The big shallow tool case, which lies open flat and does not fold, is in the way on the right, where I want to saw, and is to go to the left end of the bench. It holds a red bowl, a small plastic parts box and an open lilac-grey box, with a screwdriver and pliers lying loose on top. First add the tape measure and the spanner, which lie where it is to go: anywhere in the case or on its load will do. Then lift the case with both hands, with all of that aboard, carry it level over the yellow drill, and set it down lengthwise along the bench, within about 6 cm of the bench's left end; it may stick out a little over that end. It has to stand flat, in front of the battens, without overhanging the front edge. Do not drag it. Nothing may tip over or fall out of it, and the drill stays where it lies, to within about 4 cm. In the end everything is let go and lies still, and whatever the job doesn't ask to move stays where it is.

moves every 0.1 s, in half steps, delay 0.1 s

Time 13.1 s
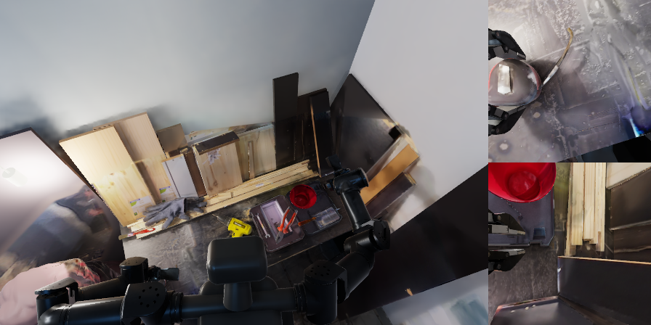C558 R594831419484592535592502539021e595759324 L393851307500600500504500400064e358733266

L500500498500500500460
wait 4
L500472500
L500442500
L518408522502498496490
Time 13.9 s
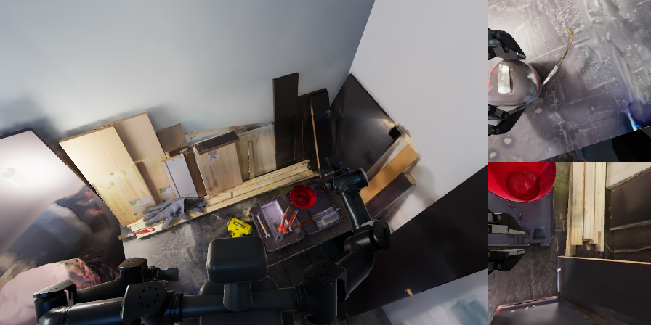C558 R594831419484592535592502539021e595759324 L393848306500600499503499400064e358732264

L537388536505496494490
L568408565507494491490
L592440582507492487490
L609466597510494485490
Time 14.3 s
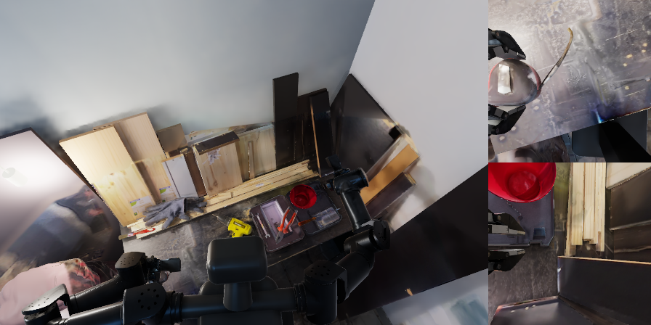C558 R594831419484592535592502539021e595759324 L403831312506600498509498400064e359730261

L609480599509494487490
L608484601509494487490
L608486601509494487490
L611490596507492487490e545540615
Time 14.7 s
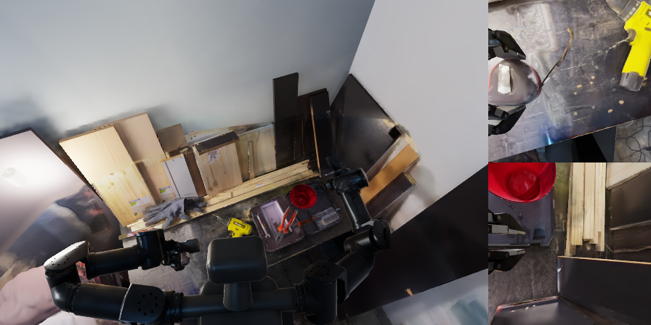C558 R594831419484592535592502539021e595759324 L425828329517599503516500401064e361733290

L614492586508492485490e553554598
L623496577506490482490
L621496574504490484490
L623496577504490484490
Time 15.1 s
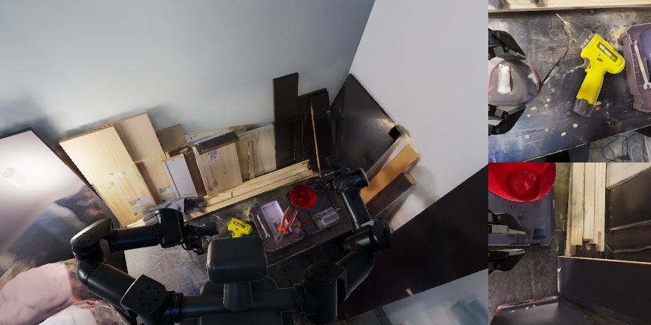C558 R594831419484592535592502539021e595759324 L448827345526596508523502403064e371741310

L623496575506490482490
L626496571506490482490
L626498567504490482490
L628498563504490482490e590556543
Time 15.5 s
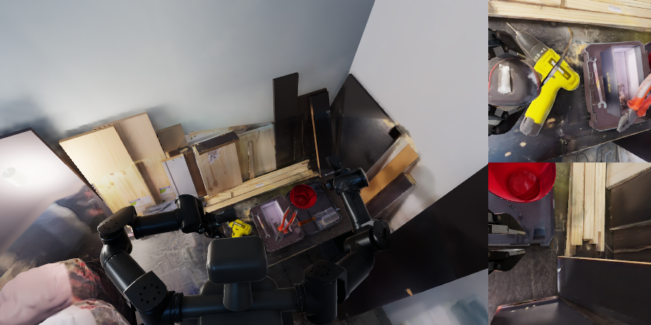C558 R594831419484592535592502539021e595759324 L472827359536592513530502405064e386749324

L628498563504490482490e593554535
L631500559502490484490
L629500561504492484490
L617500554503494488490
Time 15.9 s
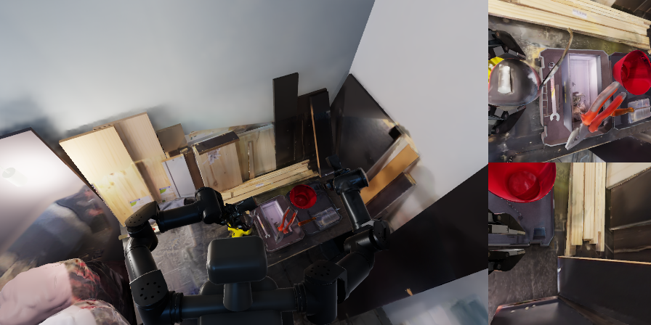C558 R594831419484592535592502539021e595759324 L497827372544588518537501407064e405758331

L604504547501494492490
L598504544501496494490
L596504544
L581504536
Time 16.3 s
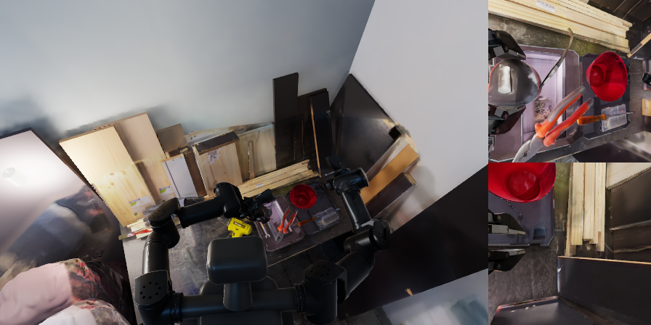C558 R594831419484592535592502539021e595759324 L517829381548585520540500408064e423760336

L567502531e576496506
L534500518
L516496504
hold
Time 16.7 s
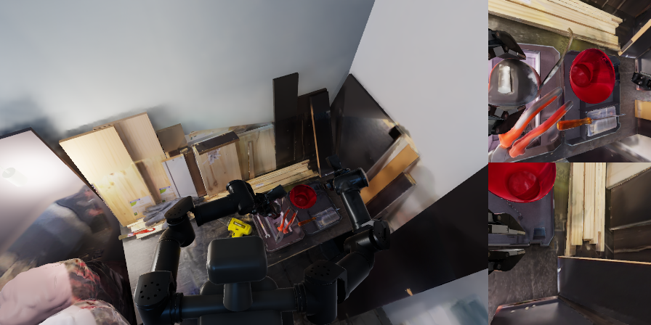C558 R594831419484592535592502539021e595759324 L527830386548585521540500408064e436759337

L502496502
L502496502
L502496500
L502498500
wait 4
L502518500
L502536498
L499552494
L499556494
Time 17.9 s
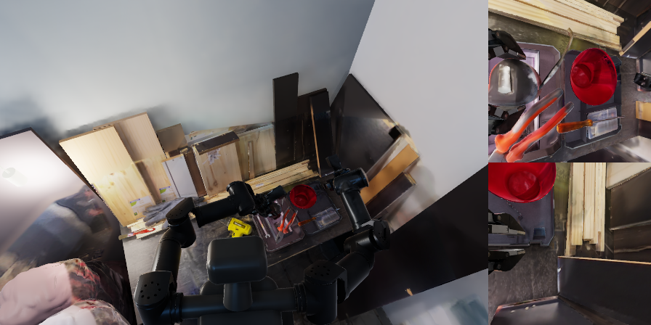C558 R594831419484592535592502539021e595759324 L528834386549585521540500408064e437761336

L498550496
L499544494
L498534496
L498530498
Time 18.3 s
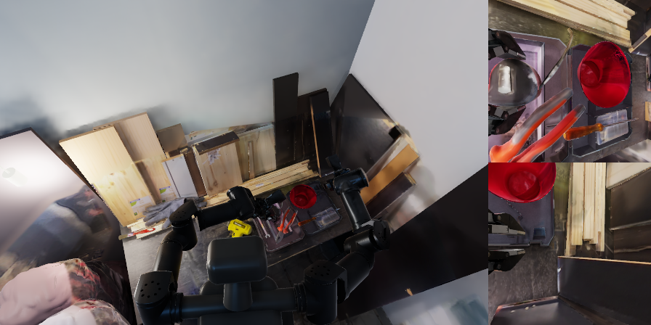C558 R594831419484592535592502539021e595759324 L528842386549584521540500408064e438763335

L500516502
L500508500
hold
hold
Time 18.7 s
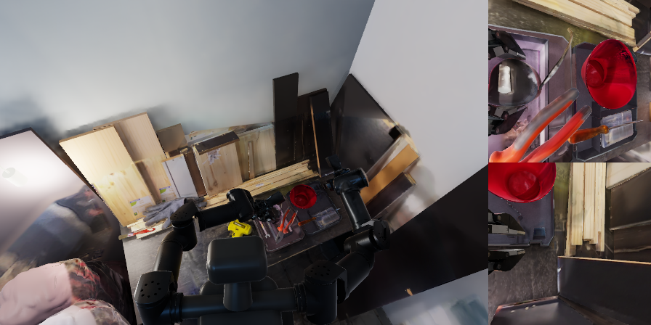C558 R594831419484592535592502539021e595759324 L528845385549584521540500408064e438764335

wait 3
L500500500500500500514
L500500500500500500508
L500500500500500500507
hold
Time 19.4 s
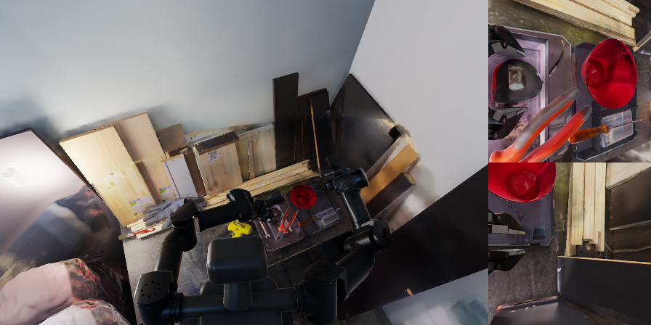C558 R594831419484592535592502539021e595759324 L528845385549584522540500408072e438764335

hold
hold
R500502500 L486480495
R500506502 L475458489
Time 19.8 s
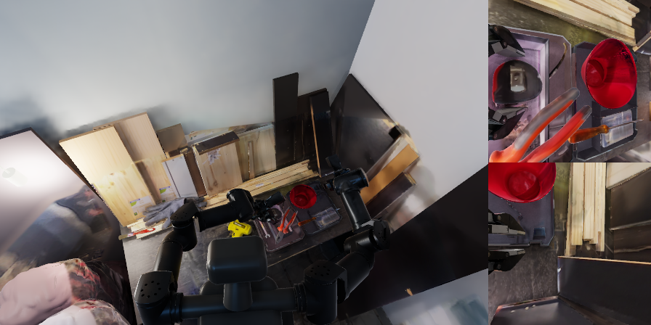C558 R594831419484592535592502539021e595759324 L528845385549584521540500408072e437763335

R500508504 L463436488
R498508504 L459426484
R498508504 L468432461510500503460
R498510504498500500500 L478442440516500506460
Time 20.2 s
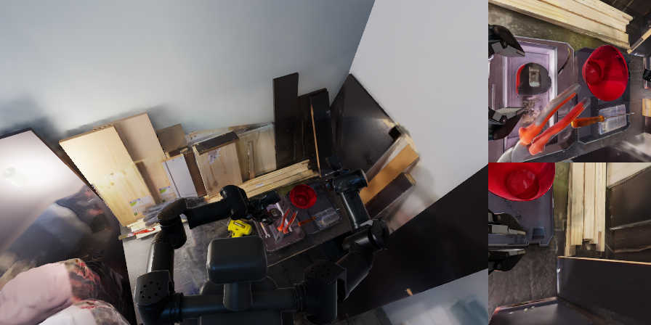C558 R594832420484592535592502539021e594760325 L521833381548585523540502408067e427762336

R498512504 L500464400520504506460
R495510508 L509480386525504509476
R497510506498500502500 L517504369525504509488
R497510506 L521514371527504509500e526576442
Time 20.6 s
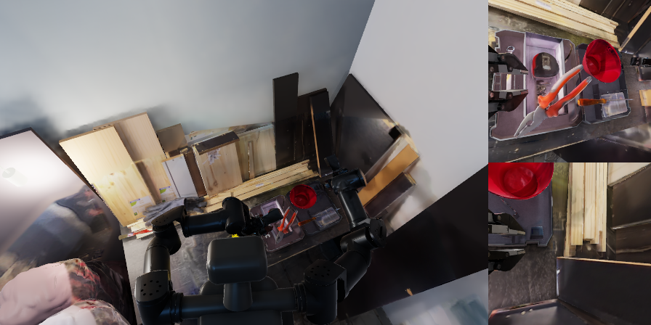C558 R593834421483593534592502539021e592760326 L520826364543582538540521411021e423768331

R499510506 L521540373525504511500
R498508504 L522556380523504510500
R498508502 L514556403517504510500
R498506504 L512546425511504507500
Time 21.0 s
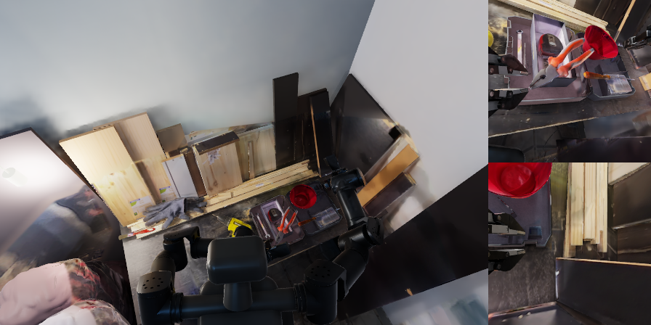C558 R593836422483593534592503539021e590760328 L523833343537576554537541417019e428781320

R500504502 L506524462506502503500
L502512482
hold
hold
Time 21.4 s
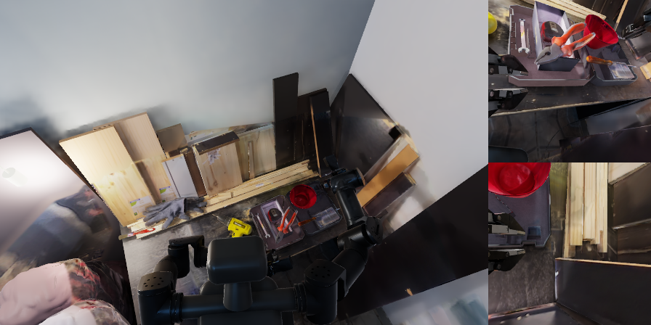C558 R593837422483593534592503539021e589760329 L524837336537574556535545418019e430785316

hold
R499522508 L507522513
R497544514 L516542526
R489554513 L519546532
R488548515 L519542532
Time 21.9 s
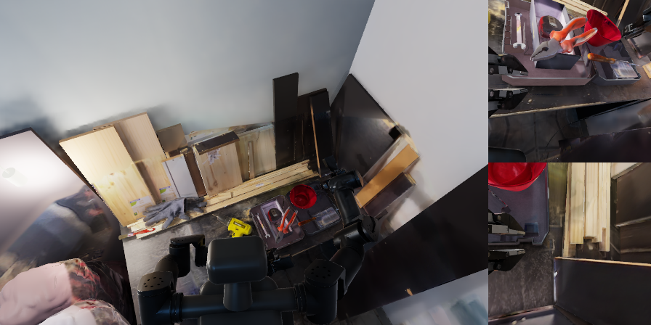C558 R593842424483593534592502539021e586761331 L526843339537574556535544417019e431784316

R491536513 L514530525
R491524511 L508522519e515504495
R493510505498502500479 L505510509502498502481e509506493
R496502502498502500479 L502504500500498502481
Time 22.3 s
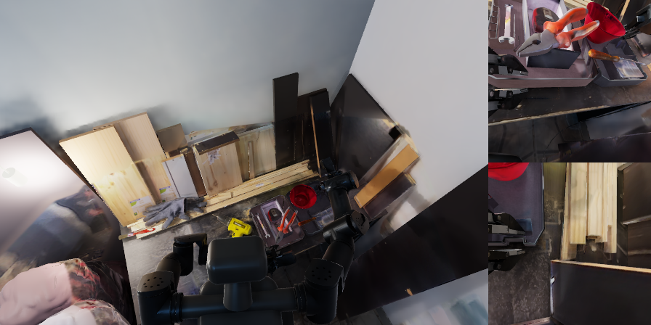C558 R591849426483593533592503539016e577760337 L529848343536574557535546418016e434784317

R500498502500500500488 L502502496498500500489
R500500502500500502489 L502502496498502500489
R498500502500500502489 L502502496500500500489
hold
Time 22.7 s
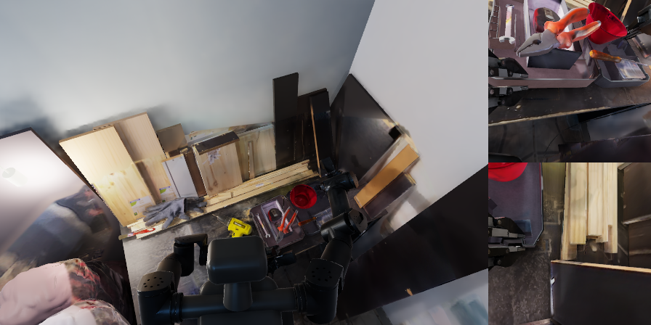C558 R591849426483593533592503538012e576759338 L529848344536574557535546418012e435784317

hold
hold
hold
R498484502 L500486498
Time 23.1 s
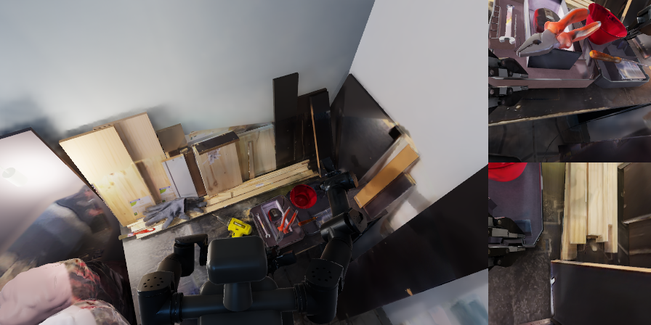C558 R591849426483593533592503538012e576759338 L529848344536574557535546419012e435784317

R498470502 L500472498
R502458504 L502458502
R508452505 L503450506
R507458507 L503456506
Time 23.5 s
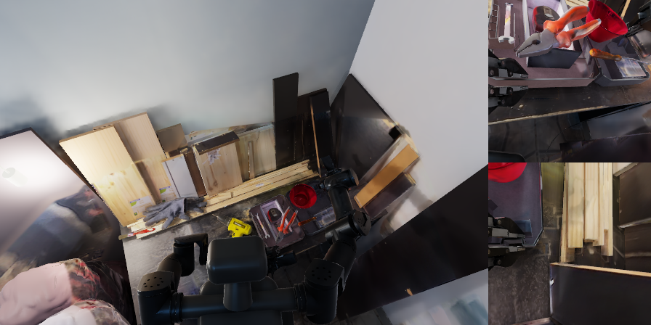C558 R590845425482593531592504539012e580760336 L528844342535575556534545418012e435784317

R507466507 L503464508
R509478507 L503476506
R510486505 L503484506
R508490505 L503488506
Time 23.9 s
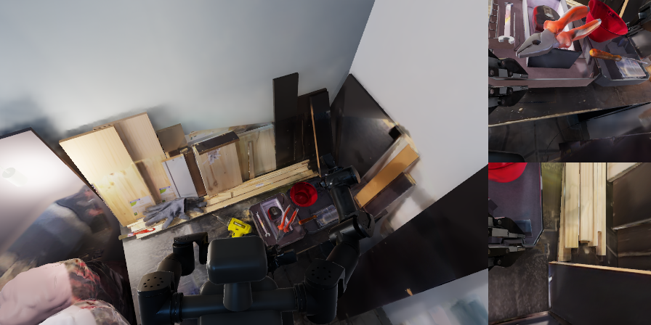C558 R590840425482593532592504539012e583759334 L528840342535575556534545418012e435784317

R508492505 L503488506
R507494507 L503490506
R507494507 L503492506
R505494507 L504494504
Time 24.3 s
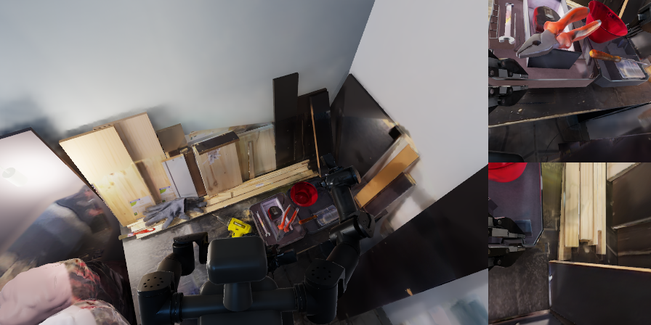C558 R591840425482593532592504538012e583759334 L528839343535575556535545418011e435783318

R502494504 L504496502
R502496502
hold
hold
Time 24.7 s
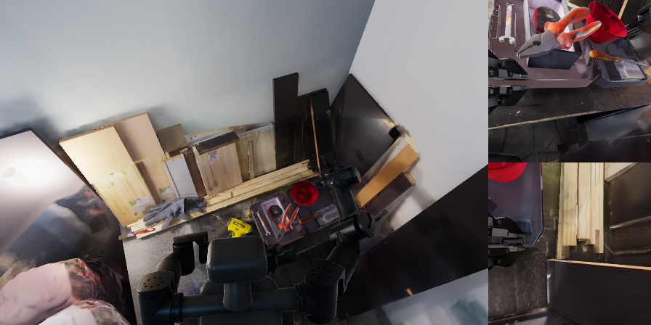C558 R591839426482593533592504539012e583759334 L529839343535574557535546418011e435783318

hold
R502482500 L500482498
R502466500 L500464498
R488446497 L488448495
R477436494 L477440490
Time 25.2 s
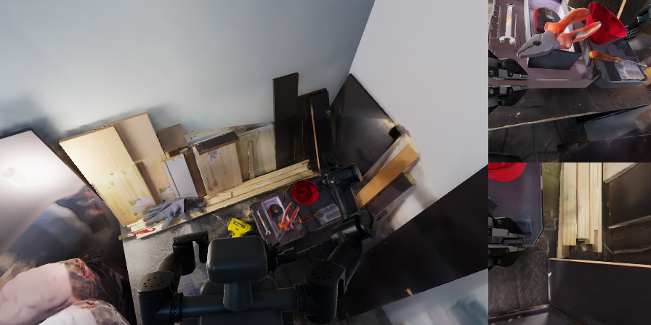C558 R591835425483593532592504538012e585758333 L528834343535574557535546418011e434783318

R444456480 L444462478e449494507
R421482470 L419486468e419490504
R403500462 L399504466
R401502460 L399506464
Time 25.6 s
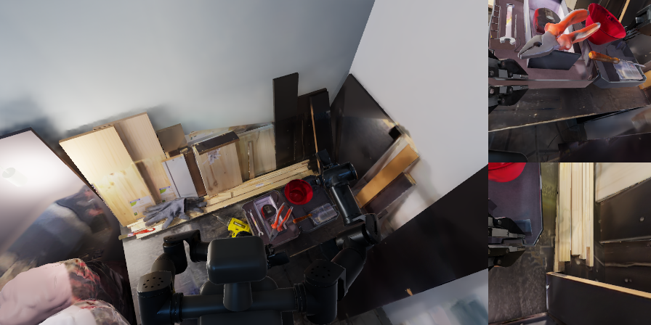C558 R579827421484593533593503538012e588761329 L517826338536574557536546419010e425782318

R400504460 L400506460
R400504460 L400506460
R398504460 L397506462498502502491e394472471
R398504460 L397506462e393464467
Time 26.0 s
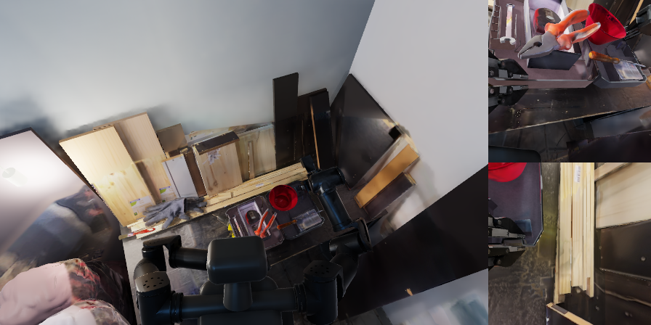C558 R561827414484593533593503538012e584770325 L499827331537574557535546418010e406780313

R397502462 L397504462500500504491
R401500460 L399502462497498506492
R401502460 L399504462495494512492
R400504460 L399506462494492516492
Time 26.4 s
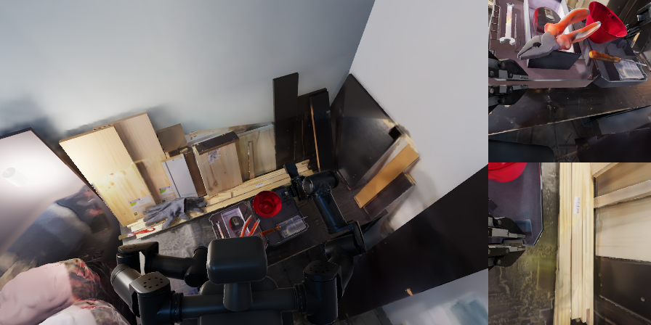C558 R542827406484593533593502538012e580774324 L479827324535575556535545418008e387773305

R400504458 L401508462492492517493
R396504457 L400508460492492519495
R394502457 L397506462492490519500
R392502455 L397506462490490521500
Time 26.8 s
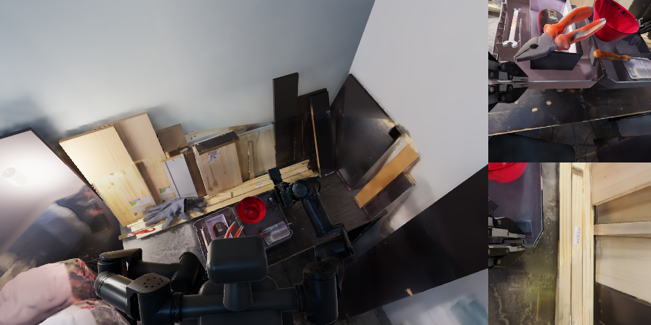C558 R524827399485593534593502537012e571779323 L461827317523581555534546418004e376766297

R394504455500500504490e457522490 L397508462490488521500
R390504451e469514493 L397510464490488521500
R393512443496494502486 L396508459488488523500
R391506447496494502487 L396508459488488523500
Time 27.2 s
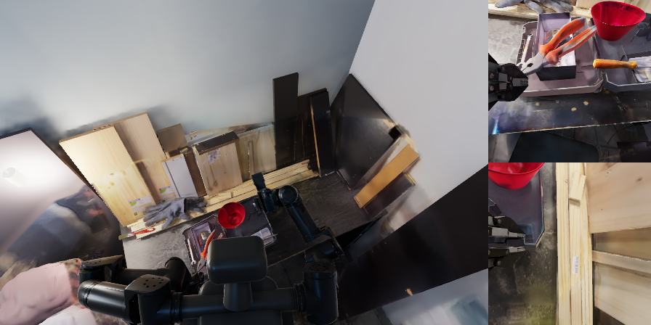C558 R506827392486593535594501535013e563784322 L442827310509586551535545418000e367757289

R500500500500500500488 L500500500500500500500
R500500500 L500500500500500500500
R511498507503504494490 L488502497
R475498489500498502489 L473506493497496506500
